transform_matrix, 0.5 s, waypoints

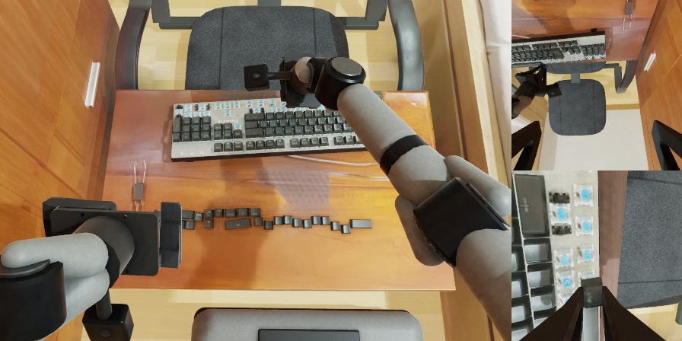R 601 48 53, 18 26 -95, 98 7 20, 15. L 277 247 350, 57 1 -82, 2 100 2, 89. Camera 148 95 852, 34 2 -94, 2 -100 -1
right matrix: -0.115 0.977 0.181 0.601 0.964 0.066 0.256 0.048 0.238 0.204 -0.949 0.053; gripper: 0.015
left matrix: -0.821 0.021 0.570 0.277 0.031 0.999 0.008 0.247 -0.570 0.024 -0.822 0.350; gripper: 0.089

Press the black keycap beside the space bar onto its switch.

right matrix: -0.117 0.977 0.180 0.601 0.961 0.066 0.267 0.052 0.249 0.204 -0.947 0.049; gripper: 0.009
left matrix: -0.822 0.021 0.570 0.277 0.031 0.999 0.008 0.247 -0.569 0.024 -0.822 0.349
